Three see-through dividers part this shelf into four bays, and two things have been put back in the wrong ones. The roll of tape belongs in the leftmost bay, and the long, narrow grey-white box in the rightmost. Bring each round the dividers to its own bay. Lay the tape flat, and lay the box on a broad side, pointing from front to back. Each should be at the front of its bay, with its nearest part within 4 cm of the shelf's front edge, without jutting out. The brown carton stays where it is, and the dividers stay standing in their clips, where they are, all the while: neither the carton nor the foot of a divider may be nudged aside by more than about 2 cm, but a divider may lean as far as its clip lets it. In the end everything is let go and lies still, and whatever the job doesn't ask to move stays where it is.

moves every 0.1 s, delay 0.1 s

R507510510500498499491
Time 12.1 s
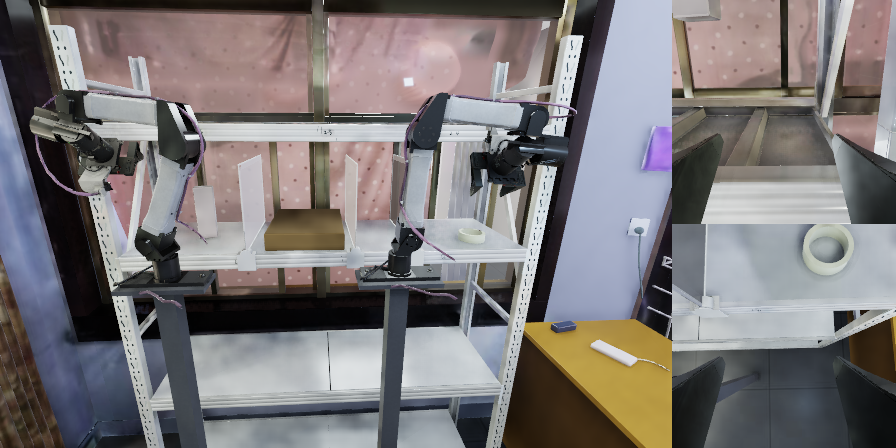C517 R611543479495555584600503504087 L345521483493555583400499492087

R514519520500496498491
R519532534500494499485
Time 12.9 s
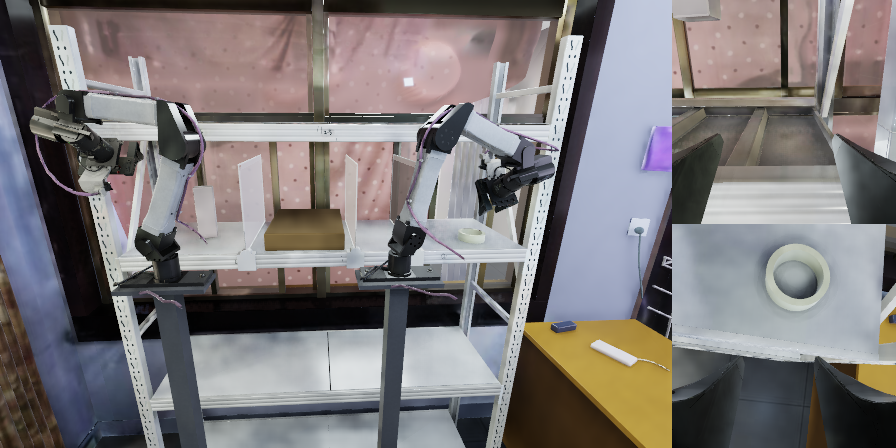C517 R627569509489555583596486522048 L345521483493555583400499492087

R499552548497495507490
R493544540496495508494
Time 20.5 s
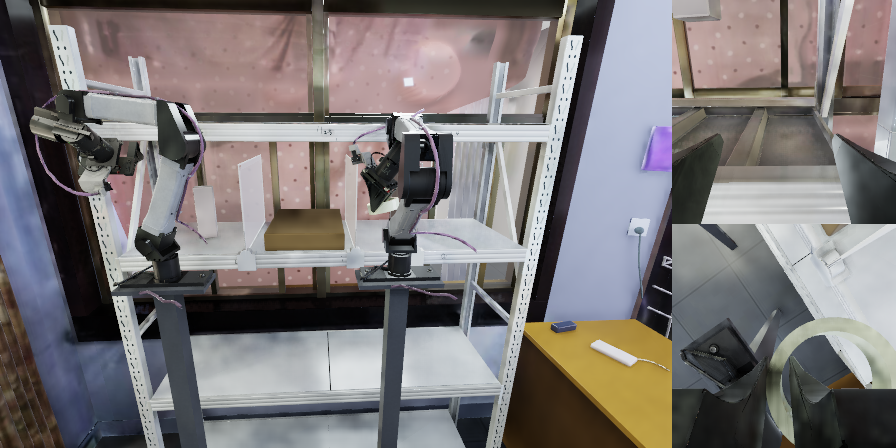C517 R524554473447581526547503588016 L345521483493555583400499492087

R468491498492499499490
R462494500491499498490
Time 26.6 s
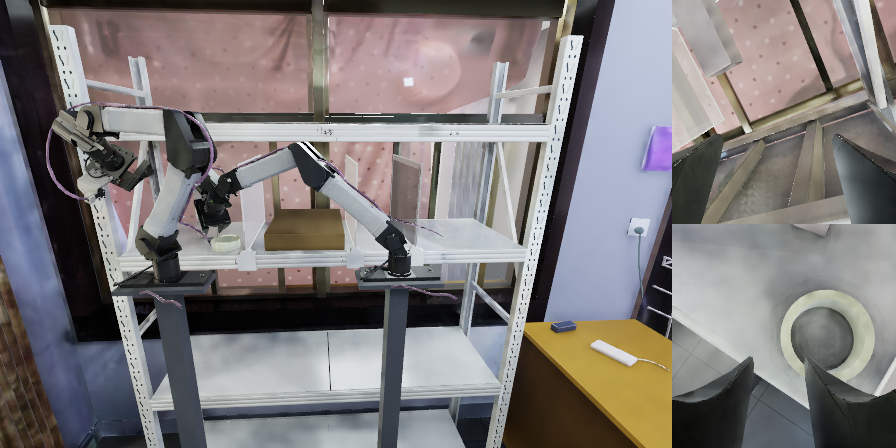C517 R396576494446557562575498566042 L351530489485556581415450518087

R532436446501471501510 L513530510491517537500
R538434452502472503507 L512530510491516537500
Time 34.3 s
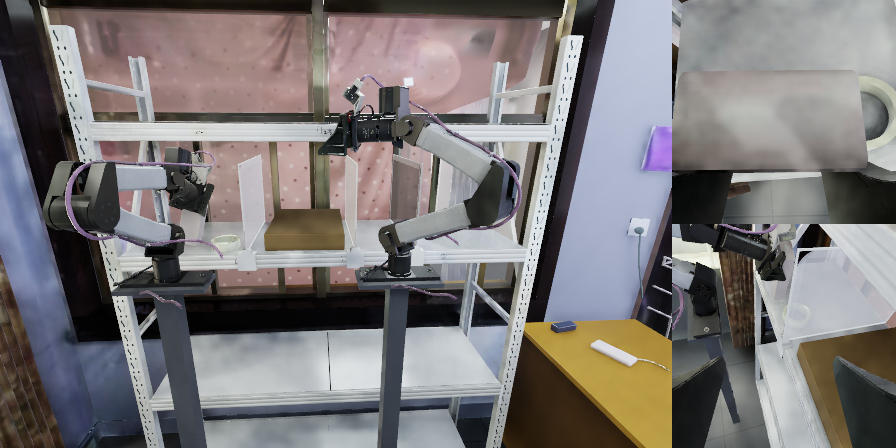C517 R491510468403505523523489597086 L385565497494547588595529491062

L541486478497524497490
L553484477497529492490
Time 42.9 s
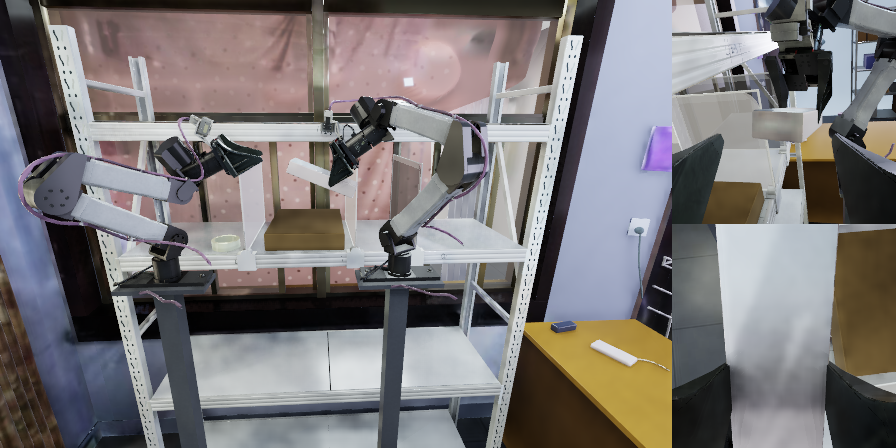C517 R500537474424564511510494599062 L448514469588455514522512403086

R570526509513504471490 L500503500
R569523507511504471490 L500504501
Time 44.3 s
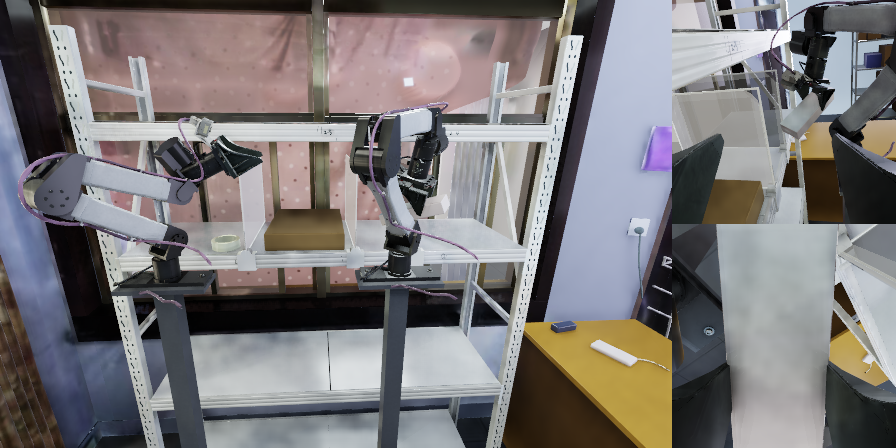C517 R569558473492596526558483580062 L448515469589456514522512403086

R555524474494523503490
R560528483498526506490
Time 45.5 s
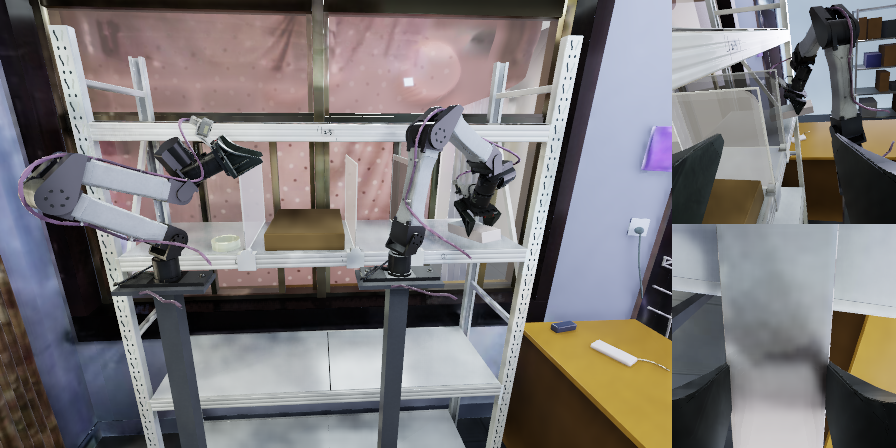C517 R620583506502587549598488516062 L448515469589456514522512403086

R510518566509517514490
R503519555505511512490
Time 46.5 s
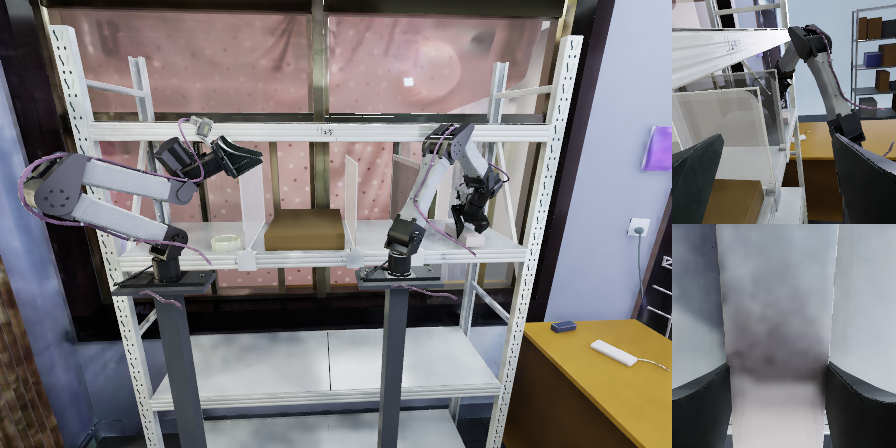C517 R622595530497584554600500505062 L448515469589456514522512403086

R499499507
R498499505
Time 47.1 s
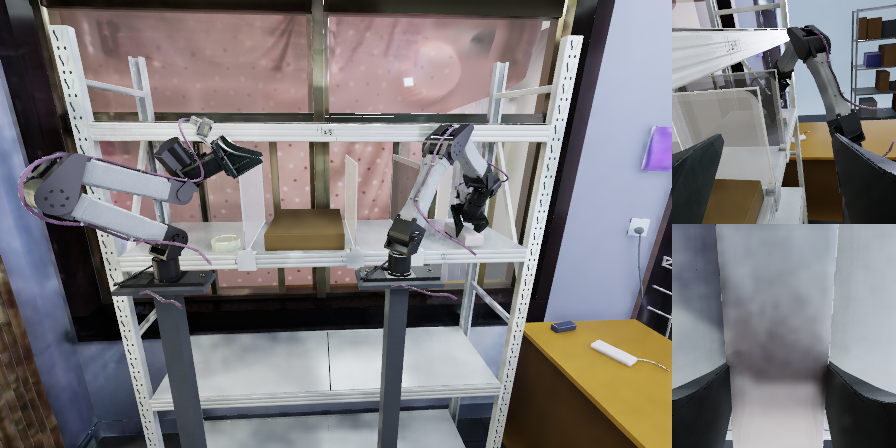C517 R622595531496584554600501505062 L448515469589456514522512403086

hold
hold
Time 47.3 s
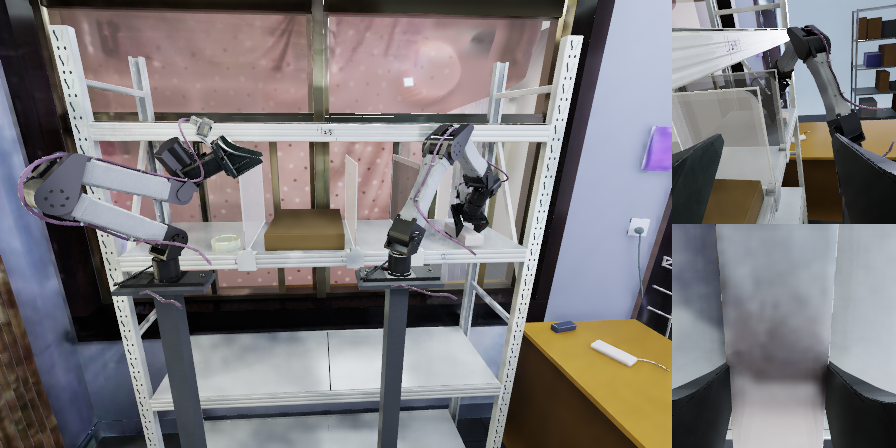C517 R622595531496584554600501505062 L448515469589456514522512403086

R500500500500499500526
R500500500500499500526
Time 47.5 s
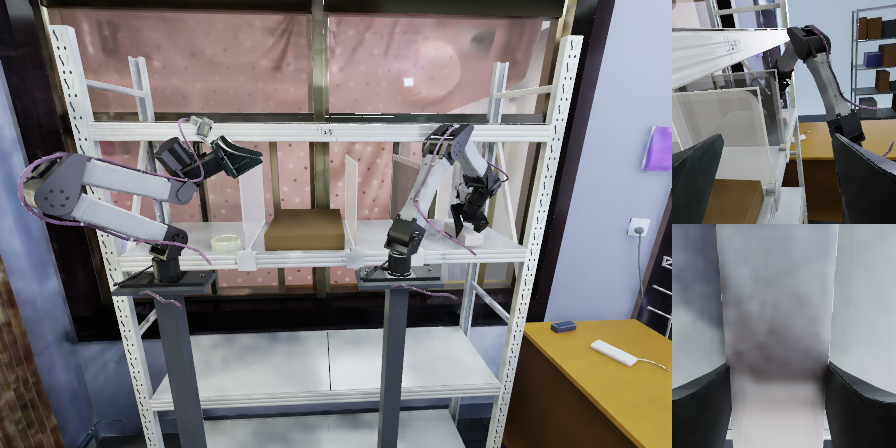C517 R622594531496584554600501505075 L448515469589456514522512403086

R500500500500499500522
R499503499
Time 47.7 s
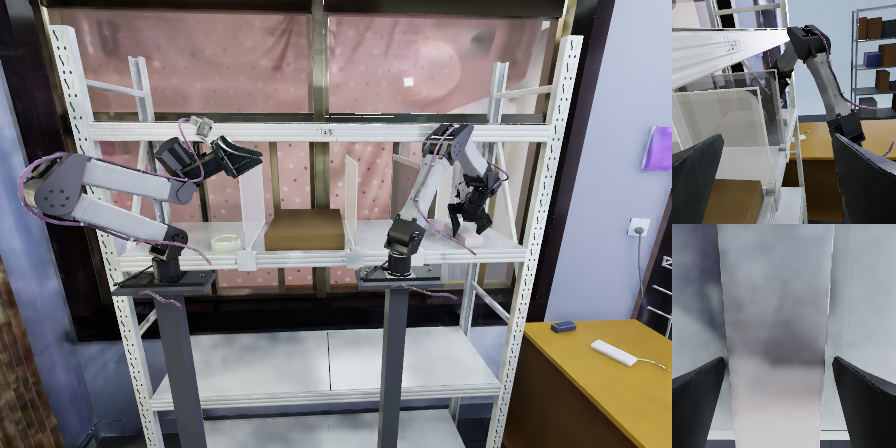C517 R622594532496583555600501506086 L448515469589456514522512403086

R499504498
R500504498
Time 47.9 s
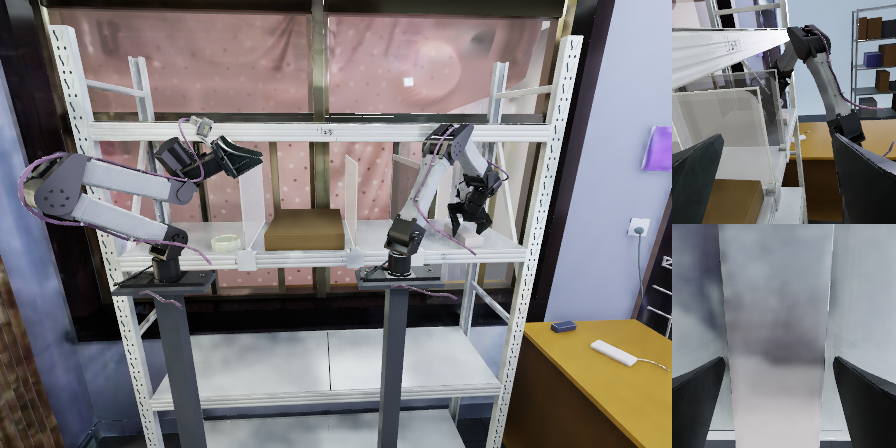C517 R622594532495584555600502506086 L448515469589456514522512403086

R500504498
R502492486500503499500
R504480474502506497500
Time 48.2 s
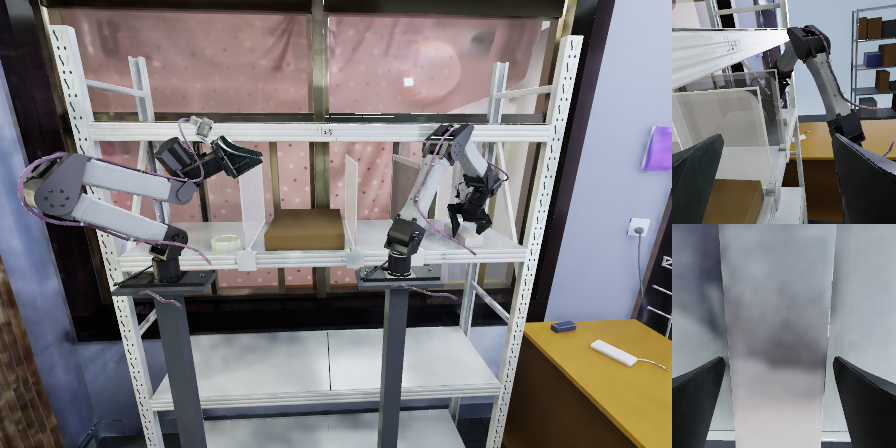C517 R622594532495584555600502506086 L448515469589456514522512403086

R503468467503507495500
R505456464505508493500
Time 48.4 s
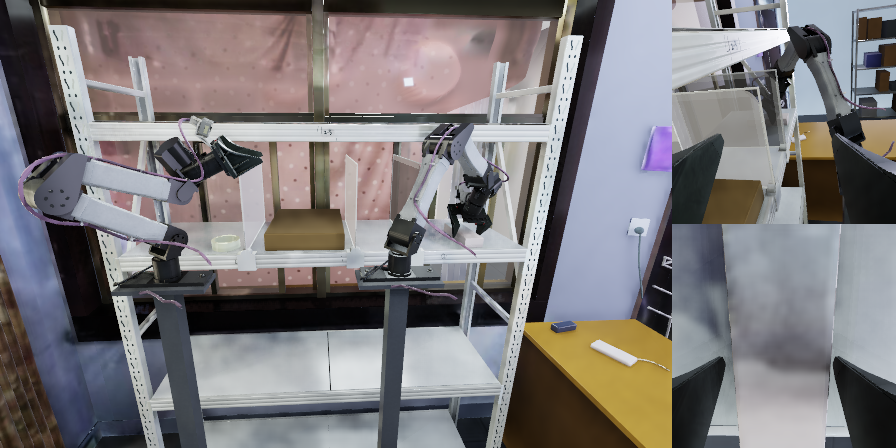C517 R621593527497584555600502503086 L448515469589456514522512403086

R510459468505508492500
R510471469503508494500
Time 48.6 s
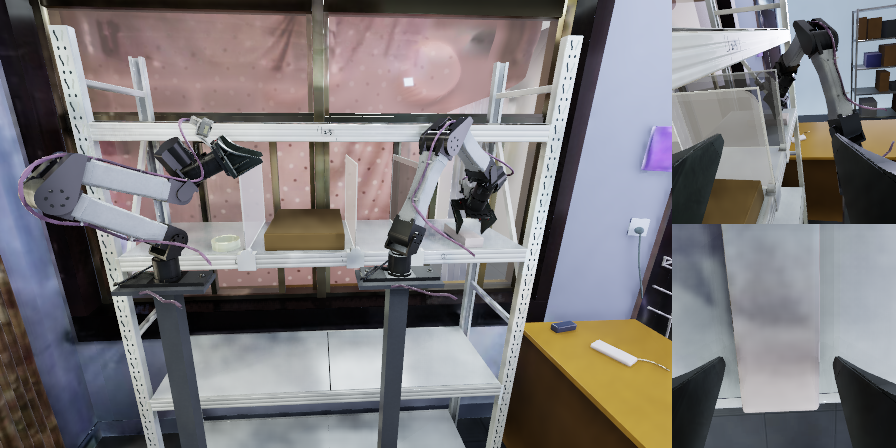C517 R624583522505581558600496498086 L448515469589456514522512403086

R508485470501508497500
R506491472500507499500
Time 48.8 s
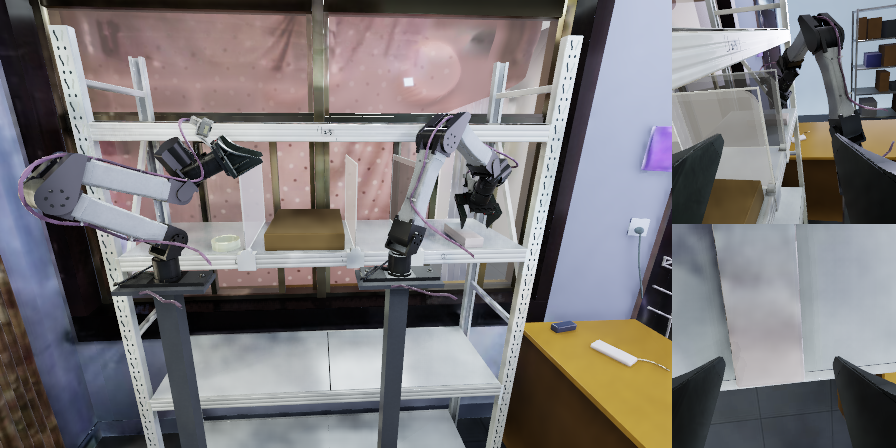C517 R626582519507581559600495494086 L448515469589456514522512403086

R503493479500505499500
R500493486500503498500
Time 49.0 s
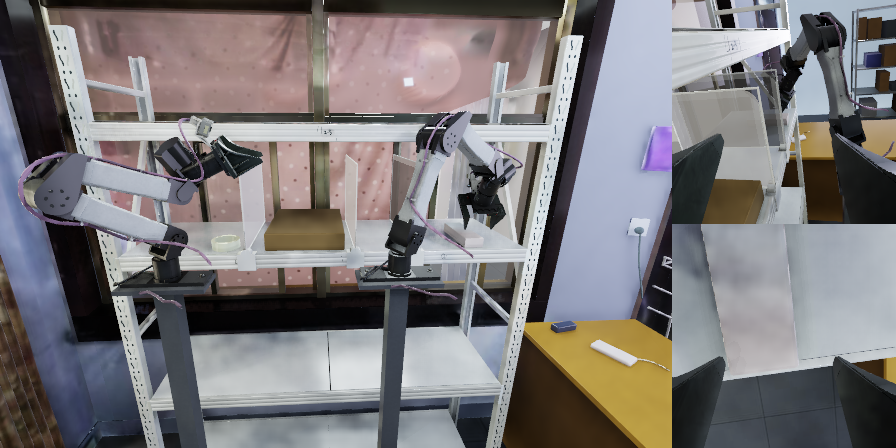C517 R627581517509581558600495492086 L448515469589456514522512403086

R497494490
R497494491
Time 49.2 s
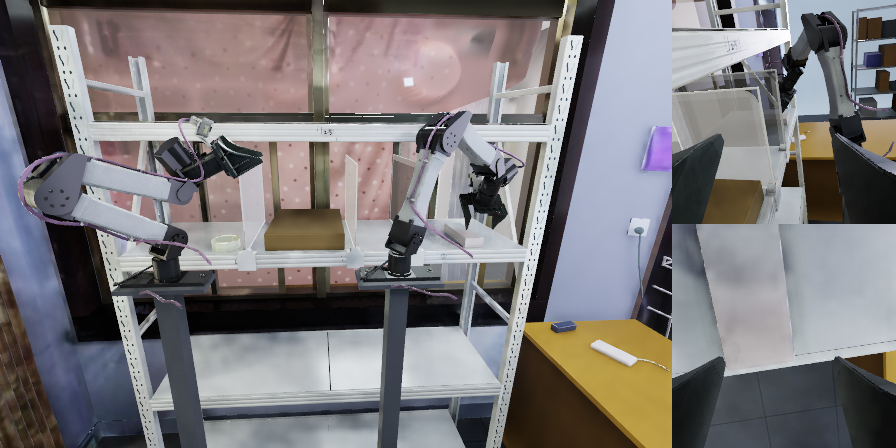C517 R627581517509581558600495492086 L448515469589456514522512403086

R497494491
R497494491
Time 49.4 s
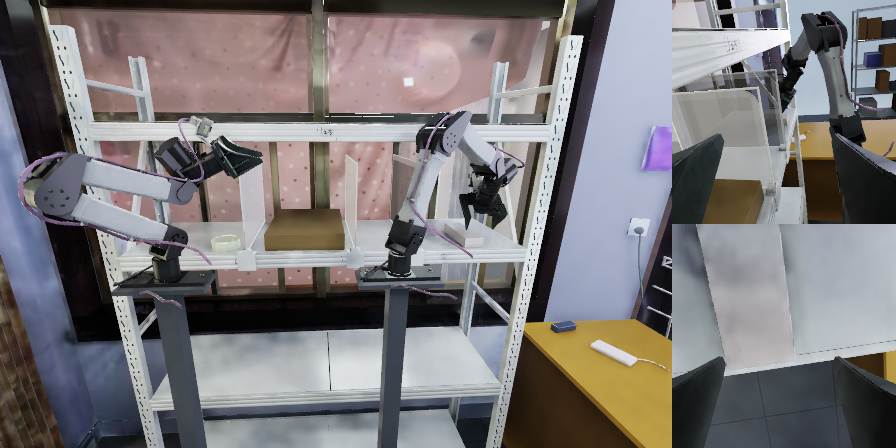C517 R627581516508581558600495492086 L448515469589456514522512403086

R499494493
R501497495
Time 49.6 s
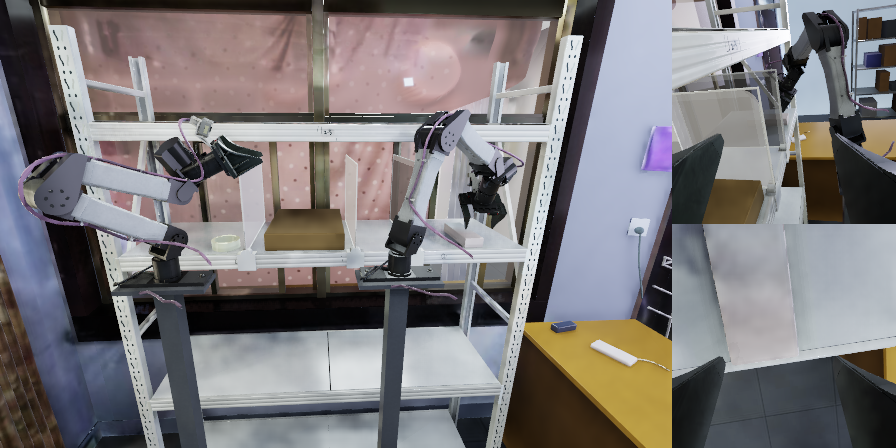C517 R626580515510580559599494492086 L448515469589456514522512403086

R501501497
R501502498
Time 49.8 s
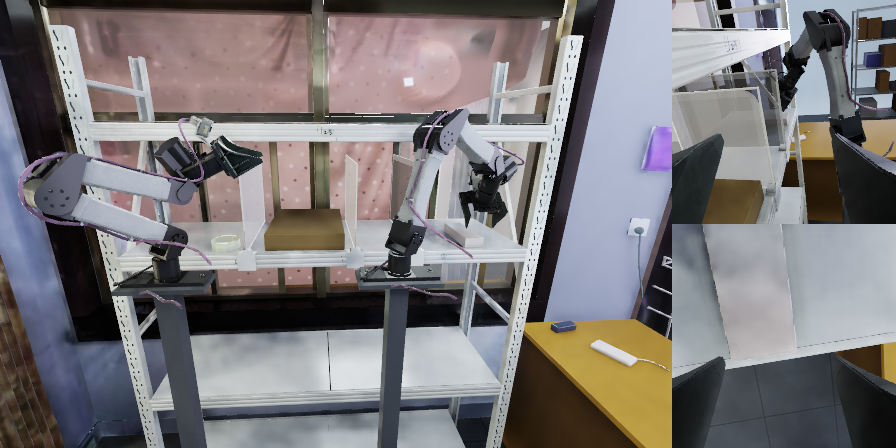C517 R626580515510581558599494491086 L448515469589456514522512403086

hold
hold
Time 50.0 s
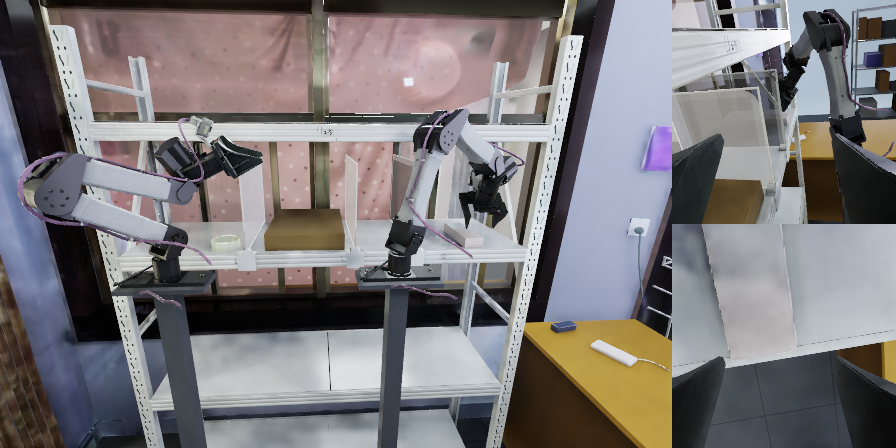C517 R626580514510581558599494491086 L448515469589456514522512403086

hold
hold
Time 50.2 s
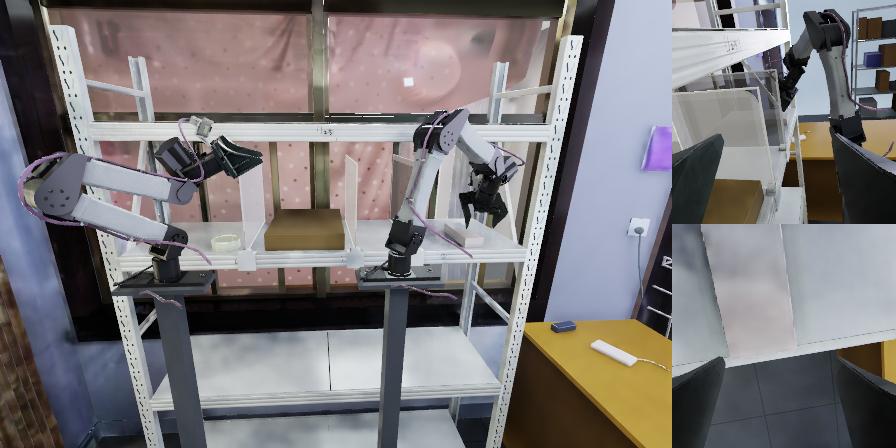C517 R626580514510581558599494491086 L448515469589456514522512403086

hold
hold
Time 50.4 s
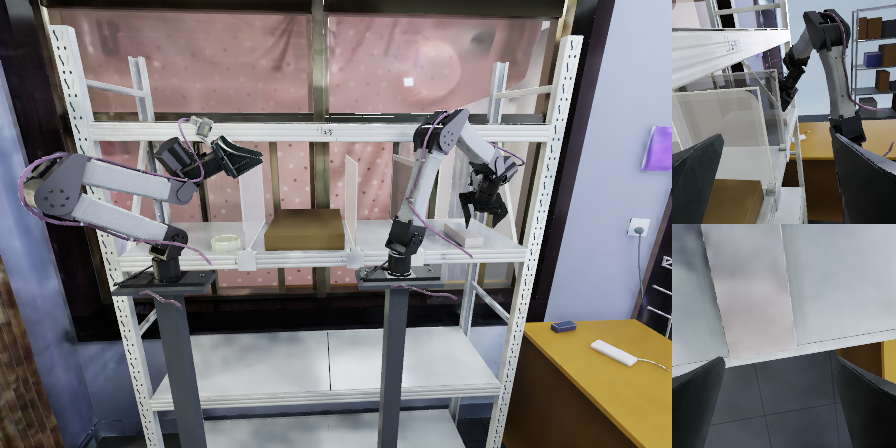C517 R626580514511581558599494491086 L448515469589456514522512403086

hold
hold
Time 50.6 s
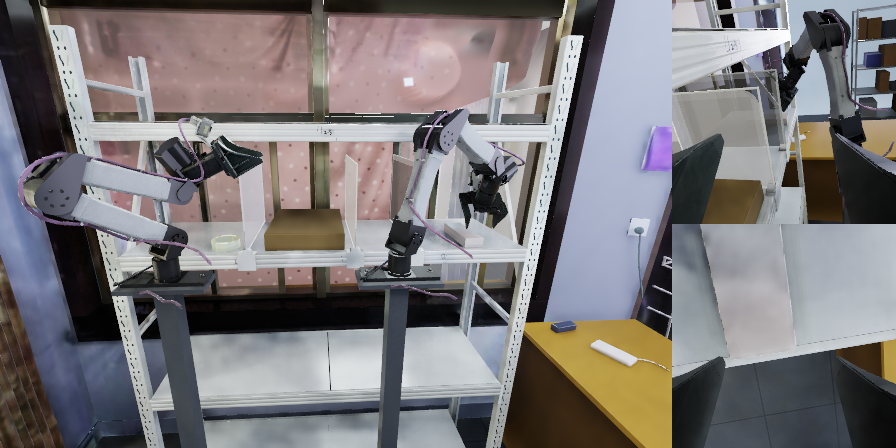C517 R627580514511581558599494491086 L448515469589456514522512403086

hold
hold
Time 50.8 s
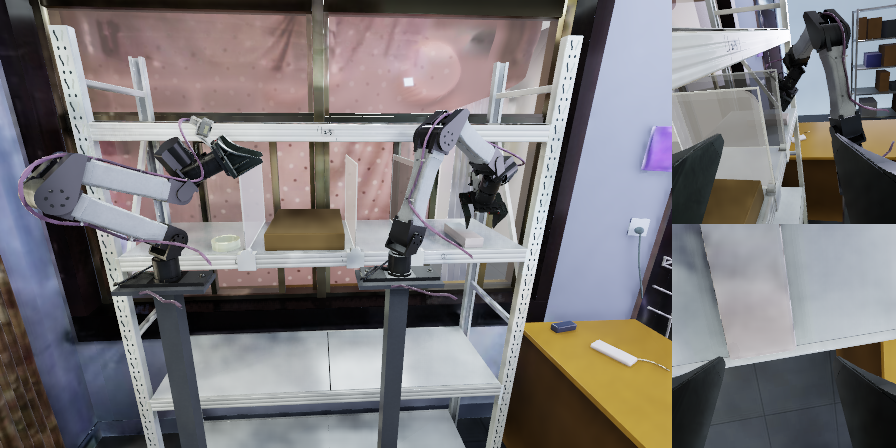C517 R627580514511581558599493491086 L448515469589456514522512403086

hold
hold
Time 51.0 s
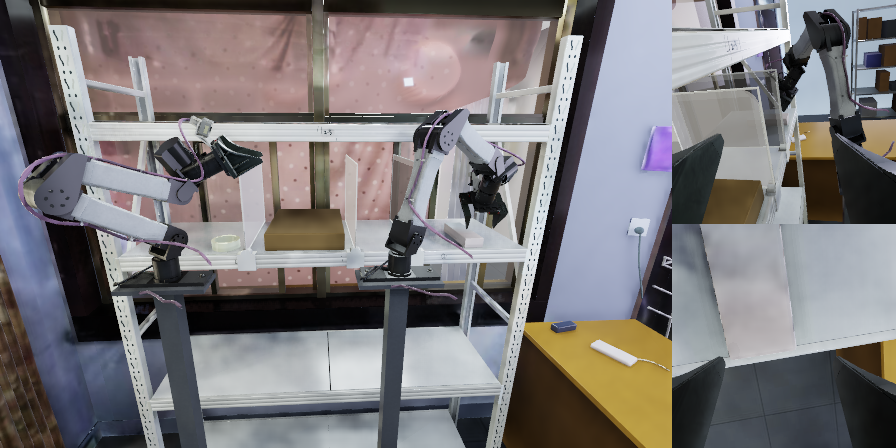C517 R627580514511581558599493491086 L448515469589456514522512403086

hold
hold
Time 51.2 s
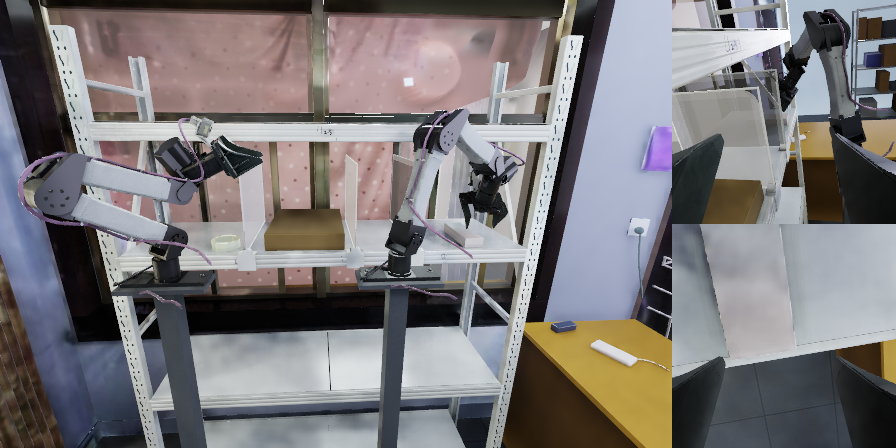C517 R627580514511581558599493491086 L448515469589456514522512403086

done
